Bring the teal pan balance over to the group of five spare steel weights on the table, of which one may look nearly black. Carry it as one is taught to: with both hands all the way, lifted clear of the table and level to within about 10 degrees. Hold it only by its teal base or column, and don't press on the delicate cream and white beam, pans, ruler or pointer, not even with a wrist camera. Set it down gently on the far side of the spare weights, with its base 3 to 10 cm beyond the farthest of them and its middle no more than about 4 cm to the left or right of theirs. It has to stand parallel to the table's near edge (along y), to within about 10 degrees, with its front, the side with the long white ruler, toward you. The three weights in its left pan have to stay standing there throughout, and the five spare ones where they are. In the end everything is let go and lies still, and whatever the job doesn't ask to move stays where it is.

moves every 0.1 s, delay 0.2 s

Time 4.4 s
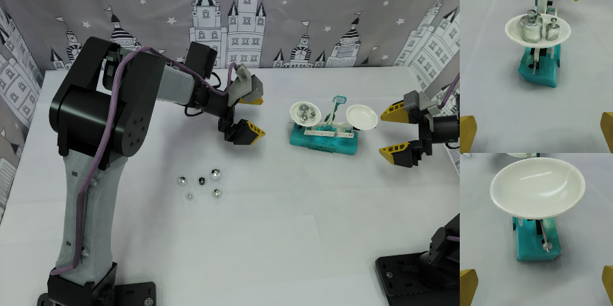C558 R593648355418552523528502596095 L529648363593536496498494400094

R492496496499496507500 L512502496500509495500
R491497496498496507500 L512502496500509495500
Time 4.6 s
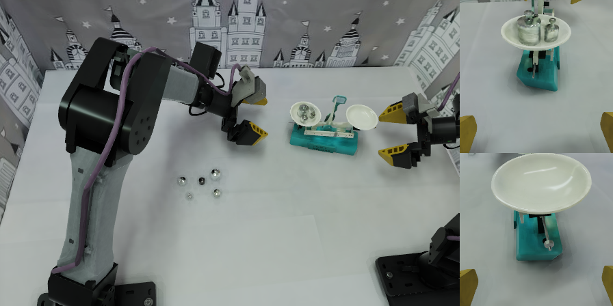C558 R593648355417551522525500597095 L530649363593535493495495400094

R491496496498497507500 L510503495499508495500
R491496496498497507500 L510503495499508496500
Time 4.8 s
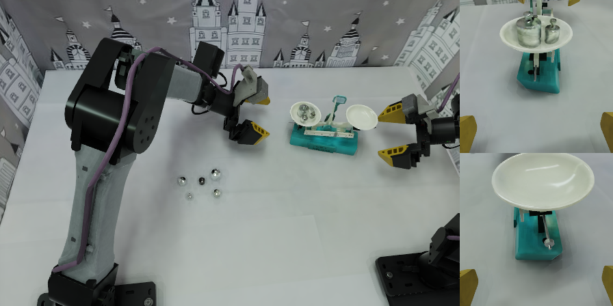C558 R593649355416551521523499597095 L532649364594534491492497400094

R491496495497497507500 L510503495499507496500
R492496496497498507500 L509501495498506496500
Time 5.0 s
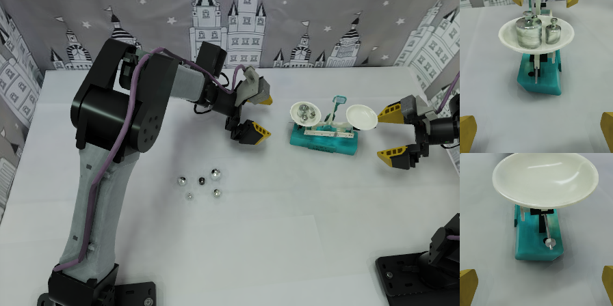C558 R592650355416550520522498598095 L533650364594534490490498401094

R492494495496499507500 L506500494498505496500
R493493495496499507500 L504499493497505497500
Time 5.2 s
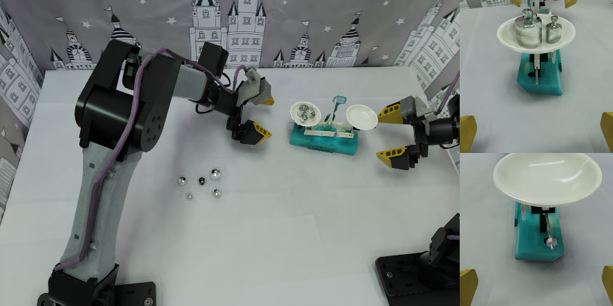C558 R592650355415550519521497598095 L534651364594533489488498401094

R493492495496500507500 L504499494498504497500
R493493495495500507500 L504499495498504497500
